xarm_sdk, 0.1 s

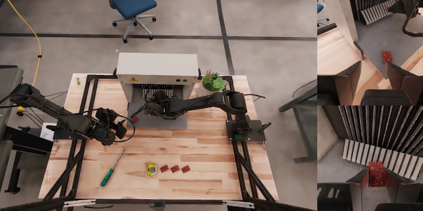R 150 5 126, 75 23 -62, 29 -96 0, 25. L 26 204 135, 59 -49 -64, -64 -77 0, 42. Camera -257 7 932, 41 0 -91, 1 -100 1
right.set_servo_cartesian([150.5, 5.2, 125.5, 180.0, -51.9, 16.9])
right.set_gripper_position(267)
left.set_servo_cartesian([26.3, 204.3, 135.5, 179.7, -50.0, -39.5])
left.set_gripper_position(447)

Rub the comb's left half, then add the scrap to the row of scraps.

right.set_servo_cartesian([155.5, 6.0, 120.8, 180.4, -52.1, 16.3])
right.set_gripper_position(0)
left.set_servo_cartesian([26.2, 204.2, 135.7, 179.6, -50.0, -39.3])
left.set_gripper_position(445)
